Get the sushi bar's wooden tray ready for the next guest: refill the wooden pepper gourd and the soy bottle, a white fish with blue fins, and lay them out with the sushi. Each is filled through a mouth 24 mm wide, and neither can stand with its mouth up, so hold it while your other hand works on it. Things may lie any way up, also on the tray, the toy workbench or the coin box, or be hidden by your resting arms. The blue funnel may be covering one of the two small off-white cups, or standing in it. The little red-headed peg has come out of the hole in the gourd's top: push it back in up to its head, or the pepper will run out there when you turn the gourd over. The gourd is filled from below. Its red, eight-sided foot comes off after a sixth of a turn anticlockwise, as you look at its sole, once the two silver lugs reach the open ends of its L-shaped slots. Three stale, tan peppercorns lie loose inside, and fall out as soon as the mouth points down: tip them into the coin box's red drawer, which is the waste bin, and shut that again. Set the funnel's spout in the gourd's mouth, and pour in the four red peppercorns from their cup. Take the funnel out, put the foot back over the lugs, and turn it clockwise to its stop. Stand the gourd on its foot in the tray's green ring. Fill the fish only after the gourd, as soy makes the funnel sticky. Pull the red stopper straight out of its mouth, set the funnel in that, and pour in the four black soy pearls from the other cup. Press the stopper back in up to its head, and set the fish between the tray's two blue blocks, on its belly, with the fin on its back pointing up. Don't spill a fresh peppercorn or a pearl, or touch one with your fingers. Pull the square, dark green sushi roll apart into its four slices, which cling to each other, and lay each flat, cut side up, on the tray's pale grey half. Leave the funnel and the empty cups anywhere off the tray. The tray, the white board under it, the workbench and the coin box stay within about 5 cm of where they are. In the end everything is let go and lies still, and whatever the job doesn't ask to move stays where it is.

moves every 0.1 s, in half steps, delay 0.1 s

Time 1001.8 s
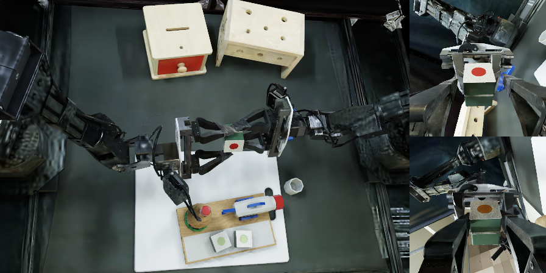C569 R541674308400509497509591460036 L544675307599501515506589455056

L500502506
L500502504
hold
hold
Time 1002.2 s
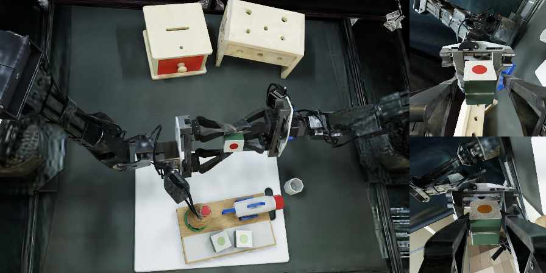C569 R541674308400509497509591460036 L544676308599502515506589455056

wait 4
L500498500502500500470
L500500500502500500470
L500500500500500500482
L500502500500500500490
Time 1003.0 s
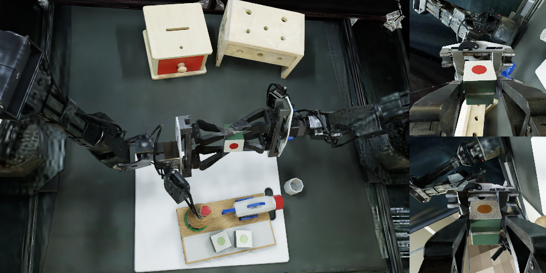C569 R541674308400509497509591460036 L545676308599502516506589455036

L500500500500500500491
L500500500500500500491
L496500496
L494498496
L491498491
L485496487
L479496486
L471498486
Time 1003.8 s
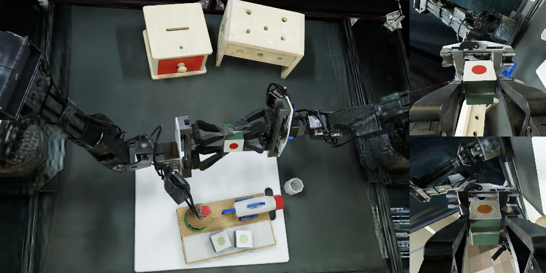C569 R540674308400509497509591460036 L544675307599501517506589455036

L458504493
R504506502 L446512500
R508512503 L448518504
R508512501 L453522508
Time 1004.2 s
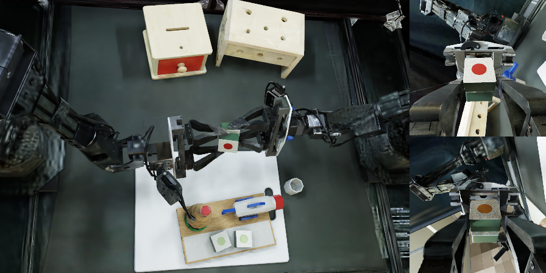C569 R539673309400508498508591460036 L540675307599500516507589456036

R506506494 L465502487492500505490
R502502494 L468488468483500507490
R502502496 L469482437473504512490
L472484424469506516490
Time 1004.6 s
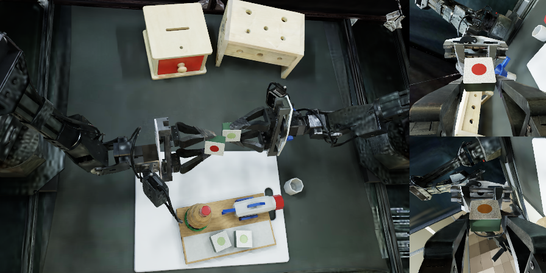C569 R540674309400509498509591460036 L534676304599505516504587450036

L477488436475504512490
L489484435471504512490
L495480429465504513490
L498482444471504508490
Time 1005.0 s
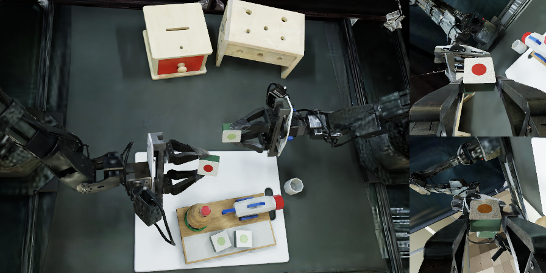C569 R540674308400509497509591460036 L530674292598516513496577436036

L503484438471506510490
L507484432467504512490
L506484444475504508490
L511486437473504510490
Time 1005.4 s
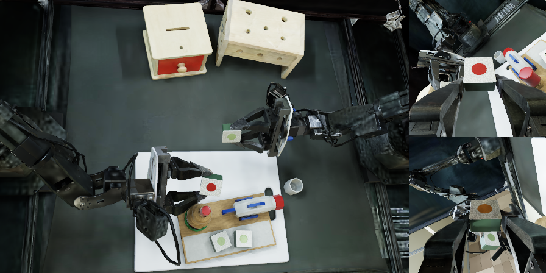C569 R540674308400509497509591460036 L531672281597525508490563423036

L517488429467502514490
L512490443475504510490
L515500437475504512490
L521504431469500516490
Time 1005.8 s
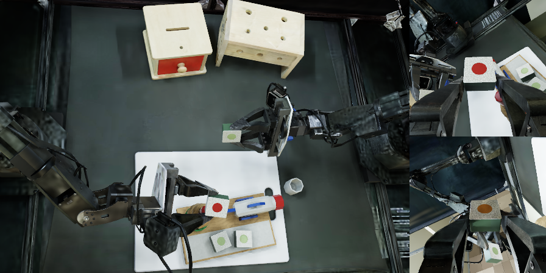C569 R540674308400509497509591460036 L533670271595532503487548413036

L526512422465496517490
L526518420464494519490
L521532429466492522490
L517538439466490524490
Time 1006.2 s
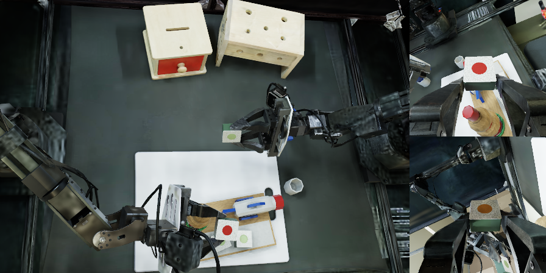C569 R541674308400509497509591460036 L537673259590543500487527404036

L510550451468486524490
L503556460470482526490
L492566471474480526490
L486570479476478526490
